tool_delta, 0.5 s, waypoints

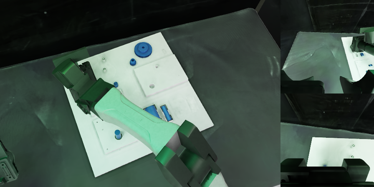R -178 739 356, -31 69 66, 90 0 43, 32. L -306 544 93, -24 65 72, 95 0 32, 73. Camera 767, 0 91 42, 100 0 0

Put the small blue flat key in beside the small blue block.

R500499503500501501499
